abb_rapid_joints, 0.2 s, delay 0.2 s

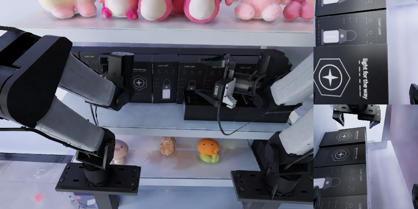R joints 7 73 13 57 -64 -87, 241 -45 194, 31 95 -2, 10 -1 100, 98. L joints -16 59 11 32 -44 -96, 302 261 160, 86 47 -21, 22 2 97, 98. Camera -315 60 499, 80 4 -59, 6 -100 0
T_ROB_R: MoveAbsJ [7.2,73.0,12.7,57.5,-64.4,-87.1], vmax, fine, tool0;
T_ROB_R: g_MoveTo 98.2;
T_ROB_L: MoveAbsJ [-16.4,59.2,11.1,31.7,-44.0,-96.1], vmax, fine, tool0;
T_ROB_L: g_MoveTo 98.2;

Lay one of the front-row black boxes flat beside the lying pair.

T_ROB_R: MoveAbsJ [7.3,72.7,12.9,57.1,-64.1,-86.6], vmax, fine, tool0;
